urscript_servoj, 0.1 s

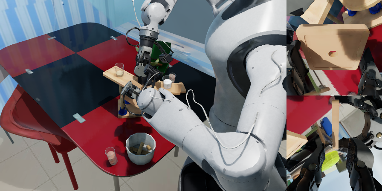R joints 54 -58 -44 -117 -106 -17 -23, 377 -6 316, 18 56 -81, -35 80 48, 34. L joints 19 -28 -7 -120 66 -17 -8, 392 40 252, 36 -80 -48, -80 1 -60, 88. Camera 308 780 851, 5 -77 -63, -100 -7 0
servoj([0.9404, -1.0046, -0.7724, -2.0358, -1.8559, -0.2973, -0.4012]) # right
rq_move(183) # right
servoj([0.3377, -0.4913, -0.1135, -2.0962, 1.1497, -0.3037, -0.1376]) # left
rq_move(70) # left

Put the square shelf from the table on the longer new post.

servoj([0.9125, -1.0261, -0.7713, -2.0258, -1.8558, -0.2922, -0.3753]) # right
rq_move(184) # right
servoj([0.3394, -0.4916, -0.1136, -2.0971, 1.1494, -0.3025, -0.1359]) # left
rq_move(106) # left
